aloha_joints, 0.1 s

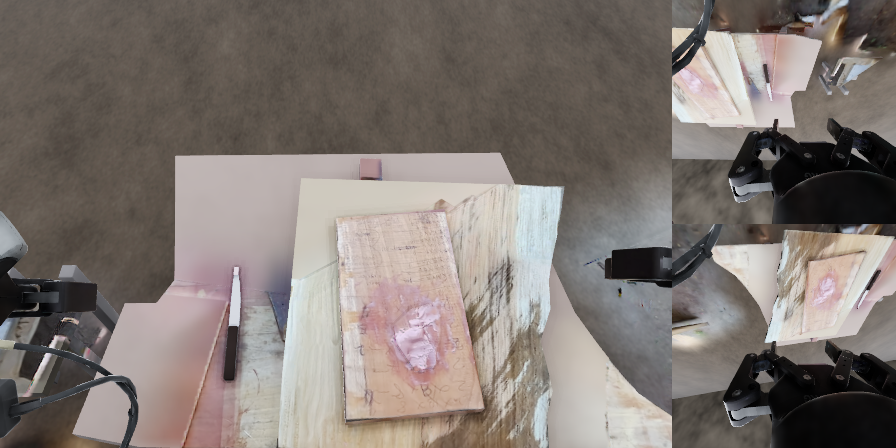R joints -4 -54 -17 -156 0 128 -12, 370 -354 383, 46 11 -88, 4 99 15, 85. L joints 0 -59 6 -163 3 129 4, 360 276 360, 43 -1 -90, 1 100 -1, 85. Camera 119 -25 853, 56 -1 -83, -1 -100 0
[0.000, -1.026, 0.097, -2.837, 0.053, 2.252, 0.064, 0.97, -0.068, -0.946, -0.300, -2.727, 0.003, 2.229, -0.206, 0.97]

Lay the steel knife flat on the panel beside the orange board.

[-0.030, -0.871, 0.047, -2.860, 0.026, 2.351, 0.001, 0.82, 0.054, -0.724, -0.566, -2.612, 0.125, 2.242, -0.376, 0.84]
